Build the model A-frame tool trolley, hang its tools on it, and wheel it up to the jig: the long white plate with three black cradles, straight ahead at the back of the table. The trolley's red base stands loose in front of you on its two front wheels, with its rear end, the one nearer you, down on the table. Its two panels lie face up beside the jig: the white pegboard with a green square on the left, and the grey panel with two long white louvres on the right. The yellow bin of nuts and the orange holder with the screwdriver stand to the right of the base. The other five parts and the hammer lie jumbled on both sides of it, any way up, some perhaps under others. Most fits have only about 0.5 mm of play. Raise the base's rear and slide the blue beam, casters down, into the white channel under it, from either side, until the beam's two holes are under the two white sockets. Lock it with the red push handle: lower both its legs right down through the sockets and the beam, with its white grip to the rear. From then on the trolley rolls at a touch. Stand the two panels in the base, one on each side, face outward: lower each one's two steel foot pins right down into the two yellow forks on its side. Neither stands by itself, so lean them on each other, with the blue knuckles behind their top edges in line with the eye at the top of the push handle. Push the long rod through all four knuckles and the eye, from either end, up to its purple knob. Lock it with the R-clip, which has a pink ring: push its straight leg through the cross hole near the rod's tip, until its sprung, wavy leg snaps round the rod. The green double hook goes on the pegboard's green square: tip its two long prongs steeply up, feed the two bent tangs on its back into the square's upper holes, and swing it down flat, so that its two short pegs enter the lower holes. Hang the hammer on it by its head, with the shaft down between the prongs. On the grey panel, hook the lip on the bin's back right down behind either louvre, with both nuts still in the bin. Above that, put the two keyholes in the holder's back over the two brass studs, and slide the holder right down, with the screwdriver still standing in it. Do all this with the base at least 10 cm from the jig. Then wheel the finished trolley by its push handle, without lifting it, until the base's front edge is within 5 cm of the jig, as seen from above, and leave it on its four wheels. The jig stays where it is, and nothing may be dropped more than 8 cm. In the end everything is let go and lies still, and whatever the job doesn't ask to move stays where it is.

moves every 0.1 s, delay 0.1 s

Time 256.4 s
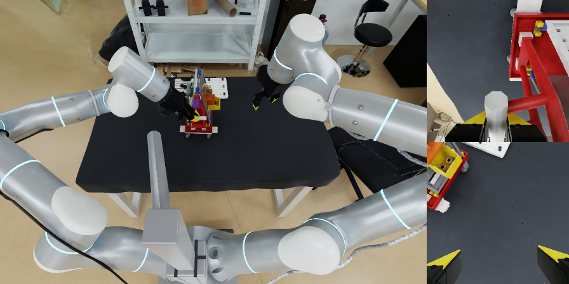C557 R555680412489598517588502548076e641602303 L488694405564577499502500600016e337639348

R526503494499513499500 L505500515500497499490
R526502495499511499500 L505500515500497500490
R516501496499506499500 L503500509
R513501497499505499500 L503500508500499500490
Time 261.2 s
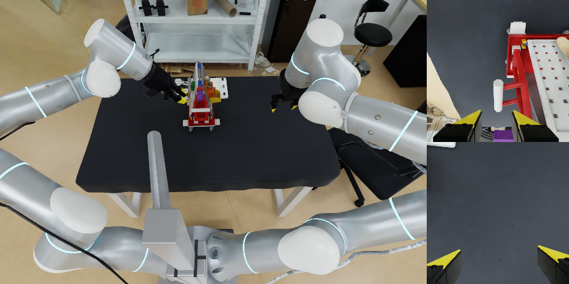C557 R573682408497599517598499519076e646604293 L476675415564577503495501600029e334629338

hold
hold
hold
hold
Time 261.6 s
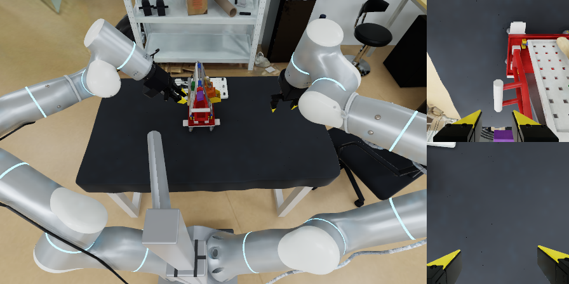C557 R573682408497599517598499519076e646604293 L476675415564577503495501600029e334629338

done
